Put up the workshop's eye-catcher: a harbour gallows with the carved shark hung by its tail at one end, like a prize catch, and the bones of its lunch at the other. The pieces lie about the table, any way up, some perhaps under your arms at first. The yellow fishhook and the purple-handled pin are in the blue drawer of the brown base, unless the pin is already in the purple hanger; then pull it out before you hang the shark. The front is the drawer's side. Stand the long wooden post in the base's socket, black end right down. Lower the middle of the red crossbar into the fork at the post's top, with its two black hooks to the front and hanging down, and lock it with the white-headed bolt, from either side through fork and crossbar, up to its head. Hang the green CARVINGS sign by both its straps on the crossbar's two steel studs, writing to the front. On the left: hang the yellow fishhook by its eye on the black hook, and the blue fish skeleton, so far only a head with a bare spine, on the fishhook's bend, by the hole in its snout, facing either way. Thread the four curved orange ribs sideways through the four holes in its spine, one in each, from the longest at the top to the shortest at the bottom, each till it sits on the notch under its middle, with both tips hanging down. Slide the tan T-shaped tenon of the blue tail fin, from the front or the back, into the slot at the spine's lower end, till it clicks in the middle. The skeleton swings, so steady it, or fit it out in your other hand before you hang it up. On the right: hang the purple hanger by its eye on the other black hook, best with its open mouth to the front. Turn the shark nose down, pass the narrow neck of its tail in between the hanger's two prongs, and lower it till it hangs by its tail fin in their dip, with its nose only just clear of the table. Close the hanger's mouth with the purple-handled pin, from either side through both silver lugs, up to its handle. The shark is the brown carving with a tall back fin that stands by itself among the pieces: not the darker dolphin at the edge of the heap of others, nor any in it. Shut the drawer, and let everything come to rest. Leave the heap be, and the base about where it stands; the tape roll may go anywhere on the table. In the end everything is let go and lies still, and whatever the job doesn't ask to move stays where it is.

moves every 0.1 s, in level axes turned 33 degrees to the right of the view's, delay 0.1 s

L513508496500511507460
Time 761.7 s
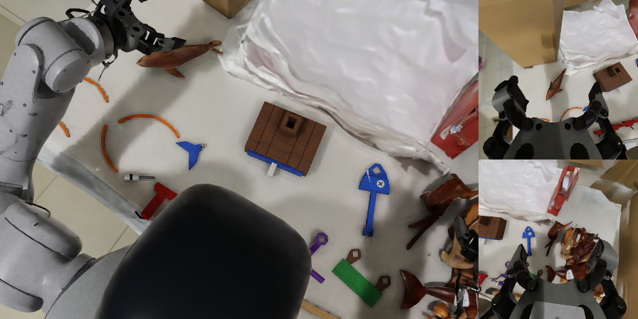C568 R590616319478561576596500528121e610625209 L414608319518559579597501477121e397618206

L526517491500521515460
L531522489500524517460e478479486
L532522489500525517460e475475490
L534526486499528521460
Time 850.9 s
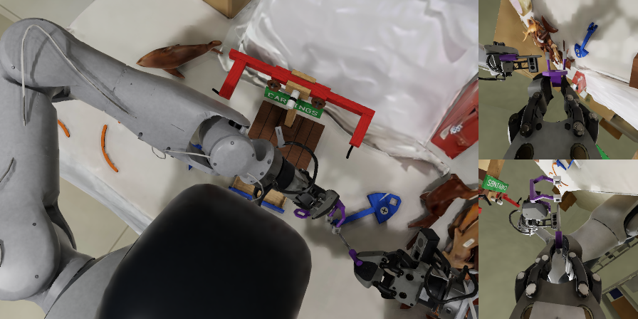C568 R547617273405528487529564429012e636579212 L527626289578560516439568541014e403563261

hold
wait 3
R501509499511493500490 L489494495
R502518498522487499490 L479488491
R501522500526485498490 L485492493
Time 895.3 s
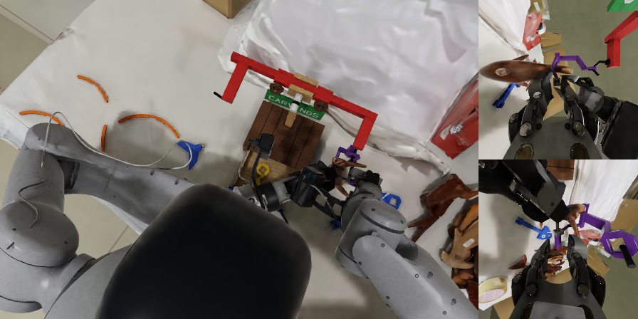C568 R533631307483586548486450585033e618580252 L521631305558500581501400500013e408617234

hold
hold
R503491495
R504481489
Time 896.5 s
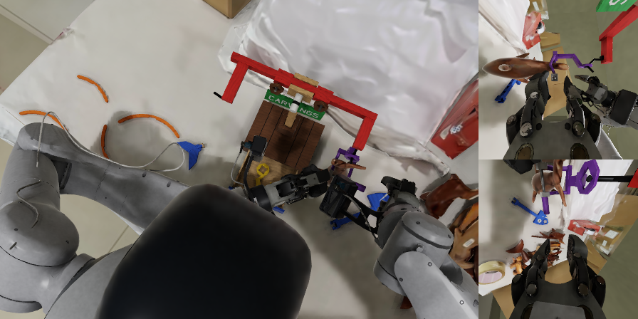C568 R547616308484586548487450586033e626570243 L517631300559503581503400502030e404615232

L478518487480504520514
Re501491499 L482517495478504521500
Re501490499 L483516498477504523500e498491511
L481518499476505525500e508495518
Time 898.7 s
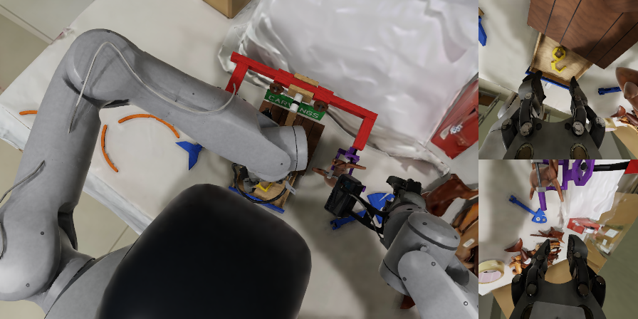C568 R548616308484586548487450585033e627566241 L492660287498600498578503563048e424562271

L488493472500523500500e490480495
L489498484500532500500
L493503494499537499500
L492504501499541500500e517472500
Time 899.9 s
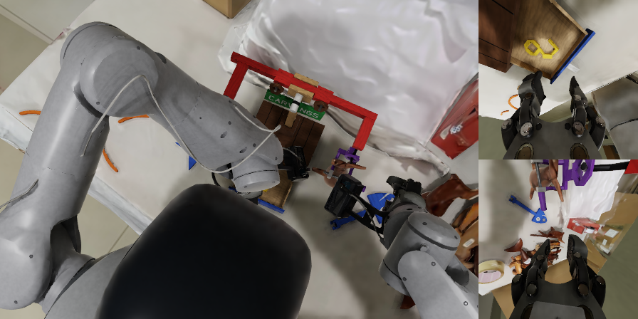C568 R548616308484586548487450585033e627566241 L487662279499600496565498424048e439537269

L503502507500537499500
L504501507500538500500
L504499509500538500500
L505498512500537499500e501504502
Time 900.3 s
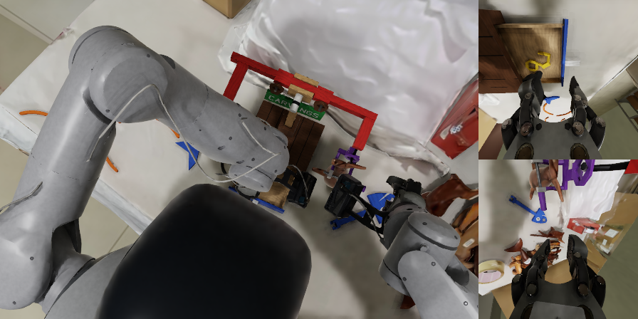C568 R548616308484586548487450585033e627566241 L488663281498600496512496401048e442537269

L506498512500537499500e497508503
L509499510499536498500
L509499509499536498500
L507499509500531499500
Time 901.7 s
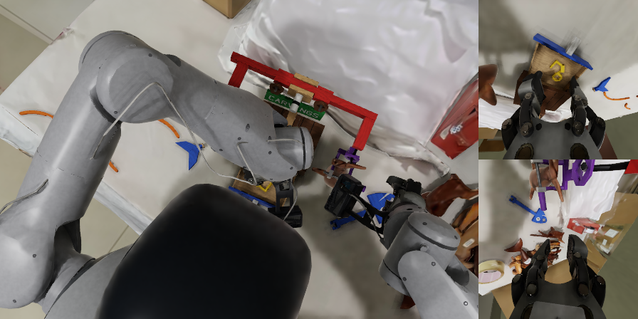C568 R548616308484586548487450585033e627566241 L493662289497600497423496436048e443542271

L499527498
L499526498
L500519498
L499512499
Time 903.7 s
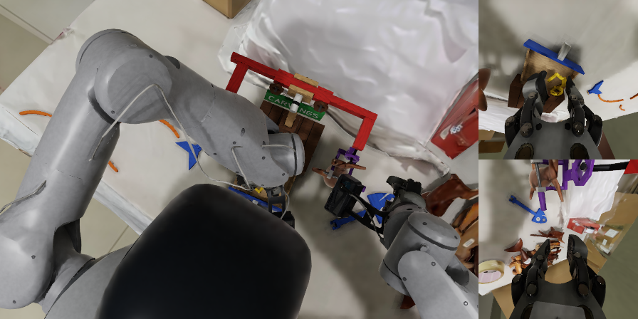C568 R548616308484586548487450585033e627566241 L491660282498600495426495433033e442539269

L487489456490469495490
L487497461490465495490e459502494
L484500476493463497490e456508493
L484499486495462498490
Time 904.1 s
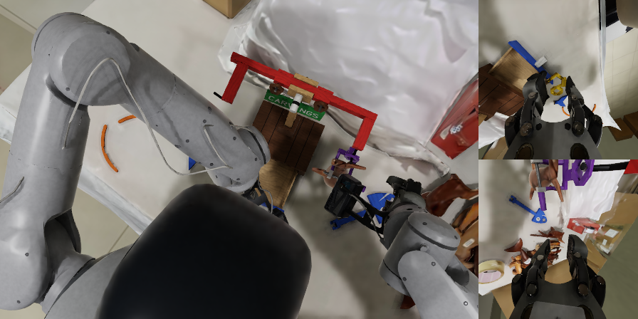C568 R548616308484586548487450585033e627566241 L486657267510598485464490407033e428535265

L481497497497462500490
L478496503498463501490
L474495508498463503490e461506483
L471495509498462504490e461509481
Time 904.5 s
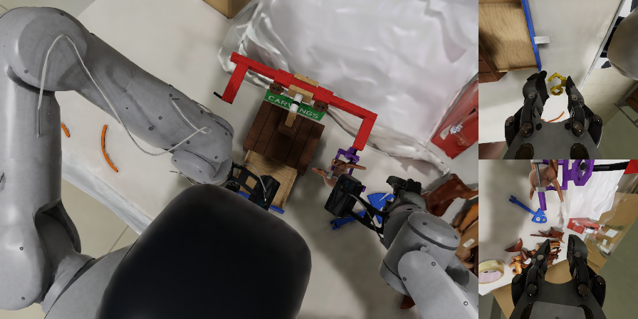C568 R548616308484586548487450585033e627566241 L477656267517598489521486403033e414536261

L472495510498461504490
L470495510497463505490
L469494509496463505490
L470493507495462505490e470512478
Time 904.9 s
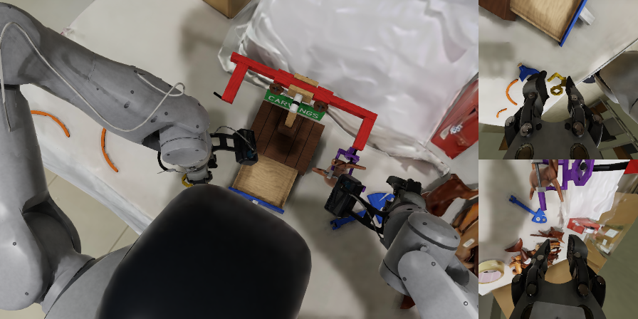C568 R548616308484586548487450585033e627566241 L464655271514599495571486431033e401539253

L472492504493462504490e470515477
L476491501491463502490
L477490502490463501490
L480488502490463500490
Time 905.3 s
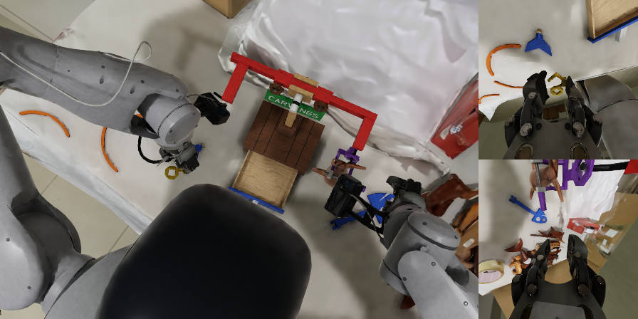C568 R548616308484586548487450585033e627566241 L452652271511599489597487481033e390544244

L486486503488464498490
L491484503487464495490
L496482505487465493490e483515477
L500481504486466491490
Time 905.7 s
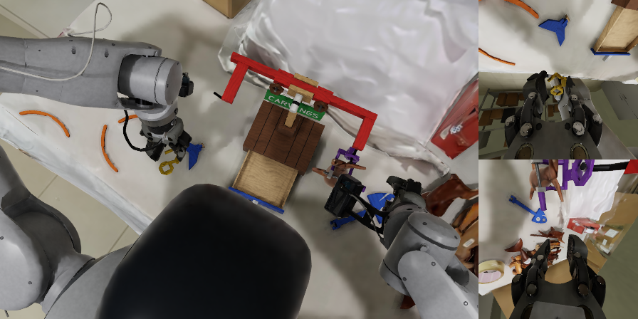C568 R548616308484586548487450585033e627566241 L447646270523595478592486537033e383548235

L502477508486466488490
L501475511486466486490
L500470518487468483490
L497465524487469481490
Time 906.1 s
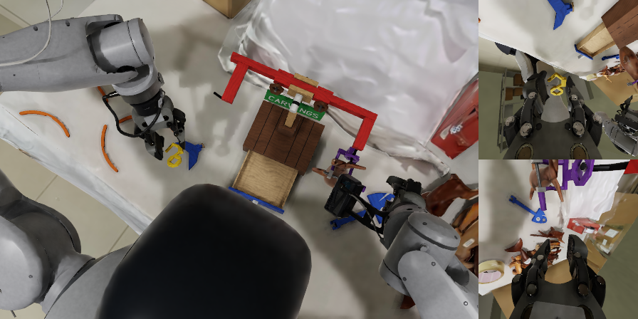C568 R548616308484586548487450585033e627566241 L448636273552582476560485579033e378552226

L495460532489470478490
L494457537490472477490
L494456538491472476490e498497490
L493457537491473476490
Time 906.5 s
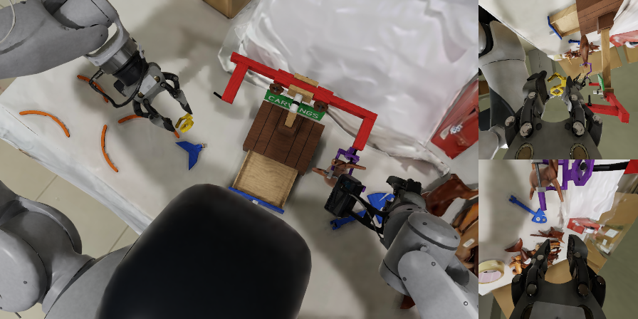C568 R548616308484586548487450585033e627566241 L448619285583555493516489598033e376551220

L499470531493478480490
L505482525494482485490
L511498513496491492490
L513510504499498498490e507488516
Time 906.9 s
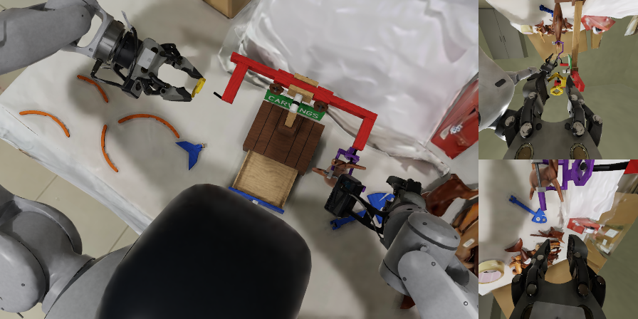C568 R548616308484586548487450585033e627566241 L448608297593532515484499599033e376551219

L509509500e506489513
L503503499
hold
L501498501
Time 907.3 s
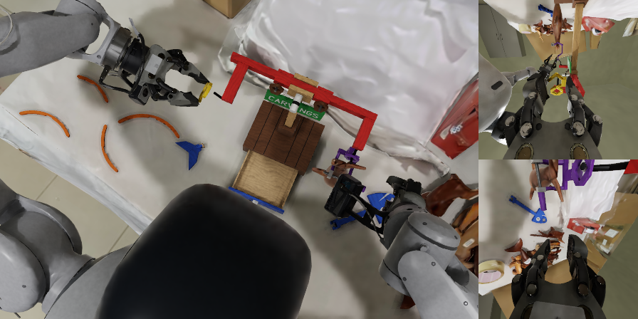C568 R548616308484586548487450585033e627566241 L451611298594532516483501599033e377549222

L501498501
L501498501
L501498501
L500498501
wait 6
L503501501499499500490
L506503502497498501490
L508505501498499500490
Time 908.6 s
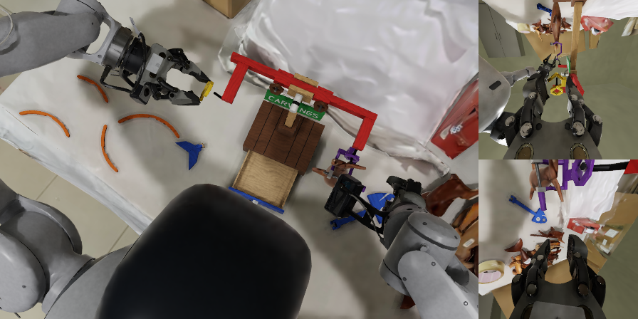C568 R548616308484586548487450585033e627566241 L452611298593532517482501598033e377548223

L509506501500500497490
L510508500501501493490e507498519
L509509501501501491490e508501522
L508511500500501489490
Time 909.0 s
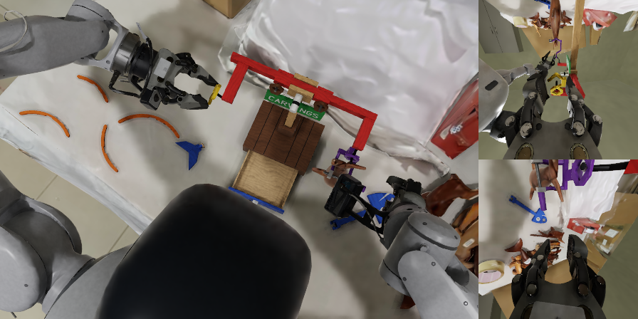C568 R548616308484586548487450585033e627566241 L456612299596524517482501598033e379548228

L508510500501500487490
L506510500501500488490
L505509500500500490490
L504509500500500494490
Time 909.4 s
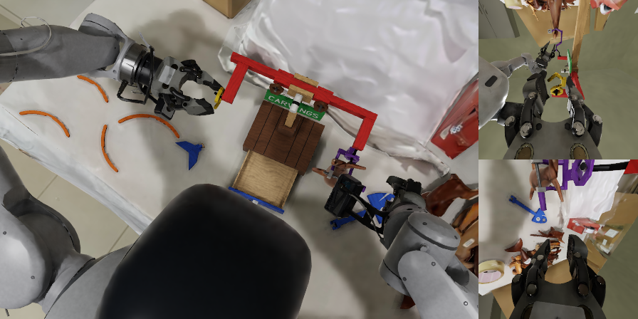C568 R548616308484586548487450585033e627566241 L458614300598506518482502598033e382553235

L503508499
L502505500
hold
hold
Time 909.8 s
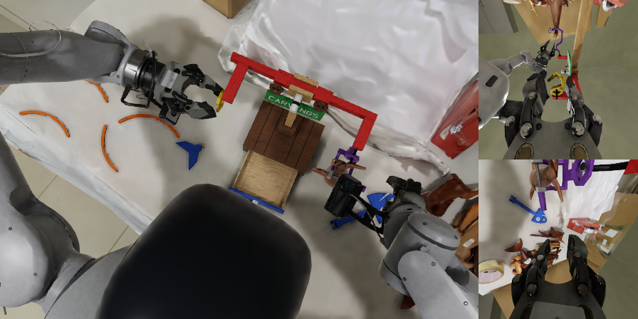C568 R548616308484586548487450585033e627565241 L459616300598503517483503598033e383555238

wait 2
R495491486491501508500 L500500500500500499517
R489481473483502515500 L500500500500500499517
R487468468480503519500 L489500498500500500514
R485465462476503522500 L477500496
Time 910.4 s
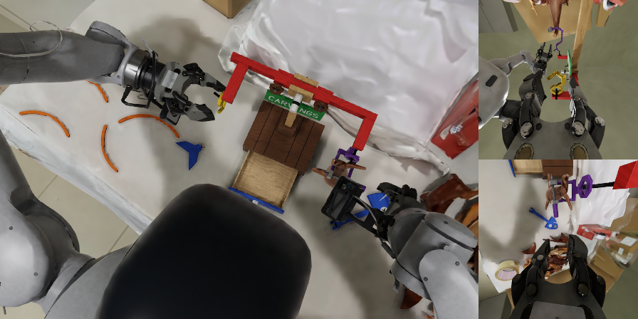C568 R544611299471590532495466594033e628564238 L459616299599502517483503598047e383556238

R483466460474506524500 L473501497
R482468458473508524500 L477500497
R479485461472514520500 L487500498e494505490
R477501467472521516500 L495500500e496505493
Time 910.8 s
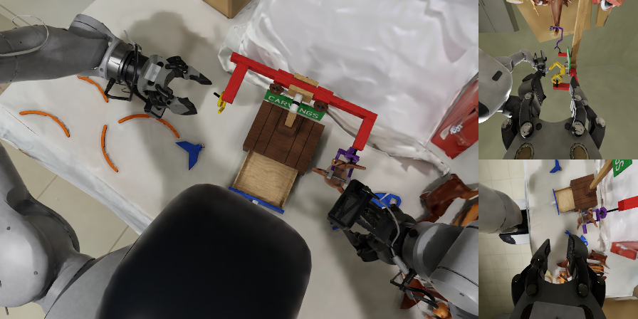C568 R535599280442581501510506599033e631564232 L450616298599502517483503598048e381556235

R476524472474526509500
R477538478475529503500
R474550481478530497500
R472557484480532492500
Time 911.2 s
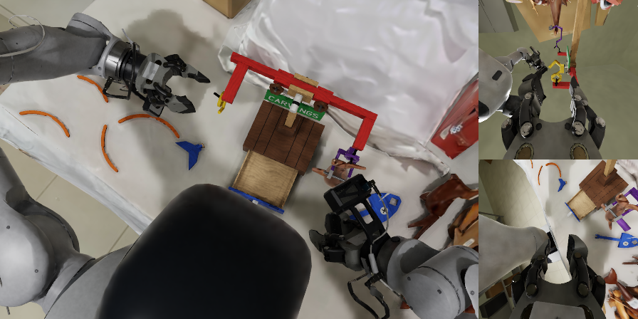C568 R525608272432573501547543577033e632568230 L450616298598501517483503598048e380557234

R467562485485529487500
R464565485489525484500e459527565
R460563486495519479500e431504584
R456561487499515476500
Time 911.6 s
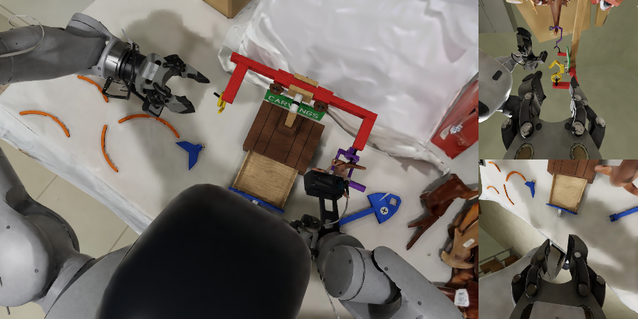C568 R513633270451586514583541538033e621571248 L450616298598502517483503598048e380557234

R465557496504512472500e371437577
R473560505508514467500e356447559
R479558508509514467500e361464539
R482553508509512469500e370478521
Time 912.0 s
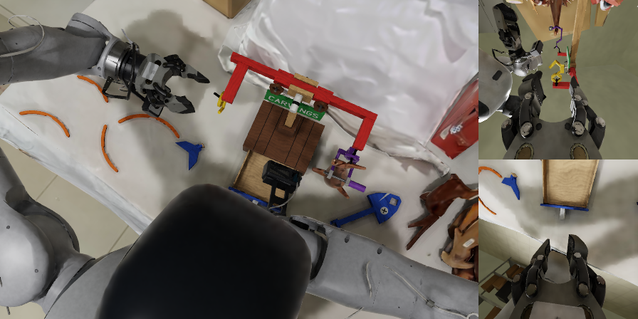C568 R500649267473595517595523523033e591562270 L450616298598502517483503598048e380557233

R487534505508506479500e411489508
R491513502505500491500e458496500
R496503500
hold
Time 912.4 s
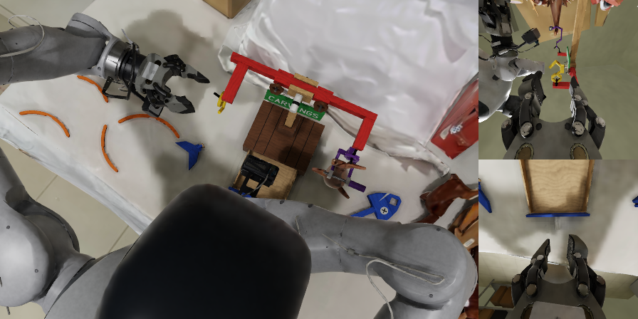C568 R496659268496597525599500516033e562557275 L450616298598502517483503598048e380557233

hold
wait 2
R500509503
R501517506
R501522505e488499499
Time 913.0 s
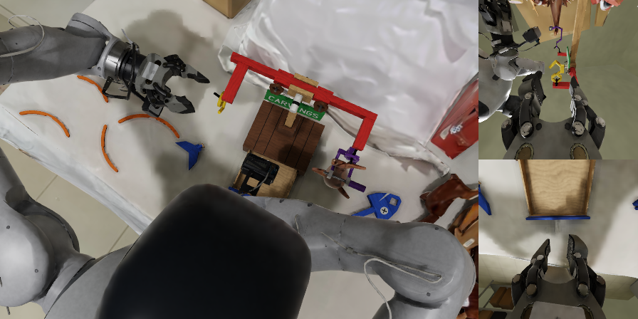C568 R496662270496597526599499516033e561558275 L450616298598502517483503598048e380557233

R500523505e483494498
R501516507
R501511505
R499506501500499500467e491493498
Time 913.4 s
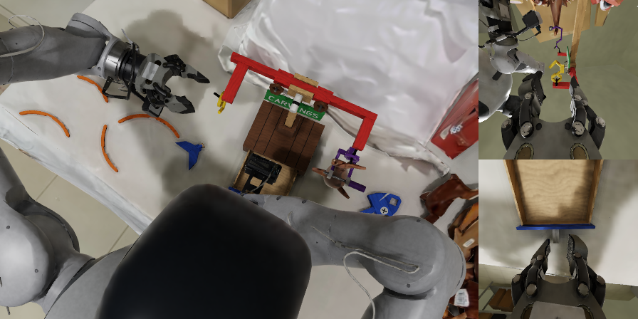C568 R496669272497597525599499516033e557558274 L450616298598502517483503598048e380557233

R499502499500500500467e492491498
R500499501501500500480
R501499502501500500489
R501499502501500500489
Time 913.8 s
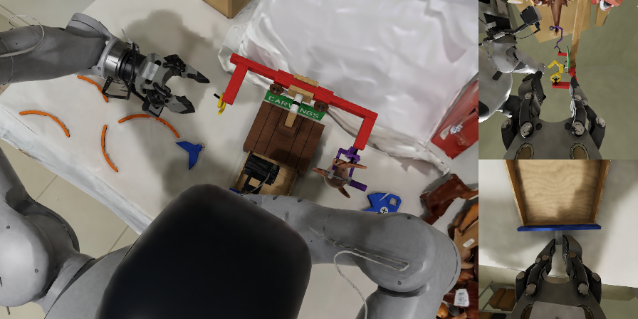C568 R495670271496597525599500516012e555557274 L450616298598502517483503598048e380557233

R501499502500500500489
R500499502
hold
hold
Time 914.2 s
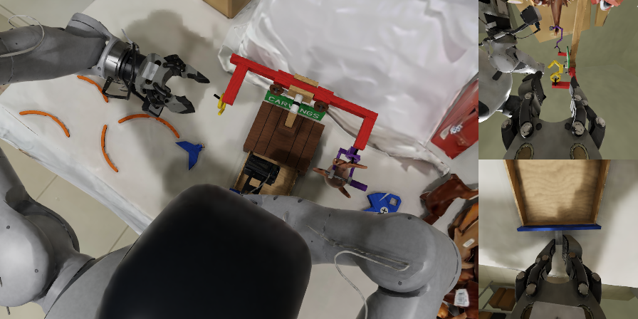C568 R496670271496597525599500516012e555557274 L450616298598502517483503598048e380557233

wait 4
R499499511
R497500521
R495500530e490487496
R495500533e486484495
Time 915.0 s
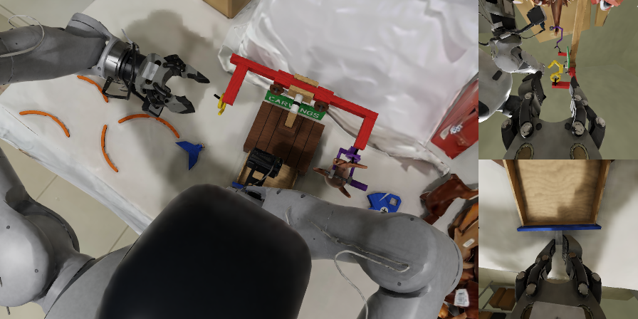C568 R495670277496597524599500516012e555556274 L450616298598502517483503598048e380557233

R495499537
R495499538
R496500529
R497500519
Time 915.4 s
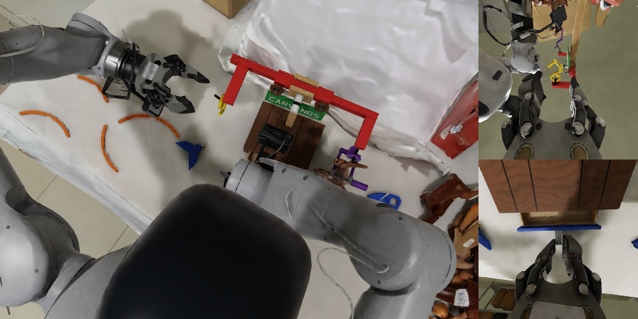C568 R493670290496597524599500517012e551553272 L450616298598502517483503598048e380557233

R498500511e493496497
R498500507e493496497
R499500504
hold
